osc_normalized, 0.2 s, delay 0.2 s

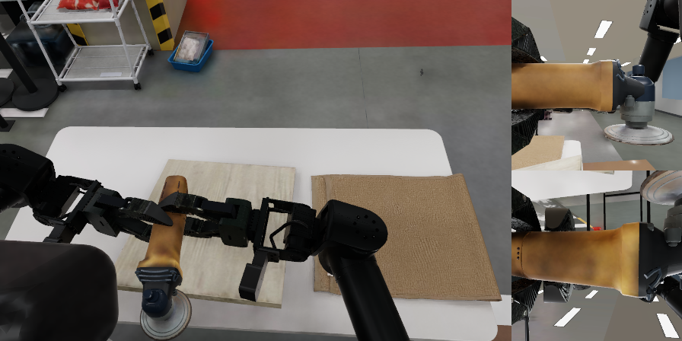R 358 30 282, 12 99 0, 2 0 100, 49. L 323 1 284, -23 -97 2, -5 -1 -100, 50. Camera 17 -207 886, 59 10 -80, 7 -100 -7

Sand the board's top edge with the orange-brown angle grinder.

[0.000, 0.000, -0.004, 0.000, 0.000, 0.000, 0.87, -0.001, -0.001, 0.015, -0.006, 0.000, -0.003, -0.74]
